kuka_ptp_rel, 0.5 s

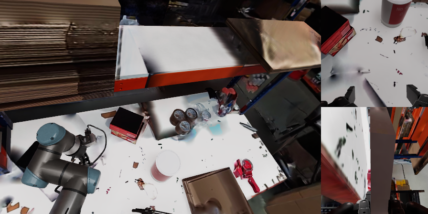R joints -214 -121 -137 -102 -158 -90, -128 -576 55, 56 -83 0, 0 0 100, 29. L joints 57 -108 113 -106 -107 -124, 377 6 314, 0 -35 -94, -100 0 0, 88. Camera 46 17 1204, 46 -40 -79, -36 -90 25

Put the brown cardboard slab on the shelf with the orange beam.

R: PTP_REL {A1 0.45, A2 1.79, A3 0.00, A4 -1.78, A5 0.65, A6 0.00}
R: GRIP(0.0)
